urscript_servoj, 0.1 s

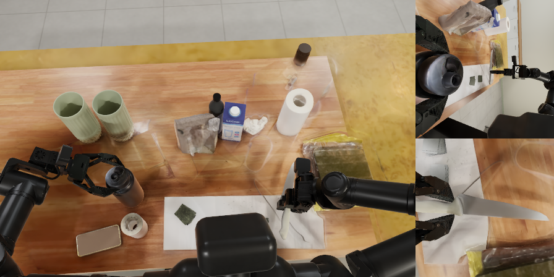R joints -128 -69 157 -136 -155 10 -56, 255 -259 63, 0 0 -100, -22 -97 0, 28. L joints 84 95 66 -88 62 -24 -85, 348 307 237, -15 -88 -44, -99 17 -1, 74. Camera 8 52 1235, 43 -3 -90, -6 -100 0
servoj([-2.2384, -1.2124, 2.7459, -2.3795, -2.6982, 0.1707, -0.9800]) # right
rq_move(181) # right
servoj([1.4662, 1.6581, 1.1446, -1.5284, 1.0810, -0.4229, -1.4853]) # left
rq_move(56) # left

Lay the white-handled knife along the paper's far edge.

rq_move(255) # right
servoj([1.4674, 1.6566, 1.1391, -1.5310, 1.0795, -0.4161, -1.4832]) # left
rq_move(105) # left
